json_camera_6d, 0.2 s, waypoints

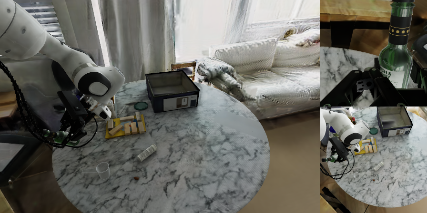R -383 122 685, -68 73 10, -63 -64 44, 47. Camera 602, -2 -82 -57
{"arm": {"position": [-0.383, 0.122, 0.685], "rotation": [-0.381, -0.238, -0.893, -0.626, -0.644, 0.439], "gripper": 0.047}}

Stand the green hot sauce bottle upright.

{"arm": {"position": [-0.402, 0.094, 0.690], "rotation": [-0.308, -0.567, -0.764, -0.379, -0.663, 0.645], "gripper": 0.007}}
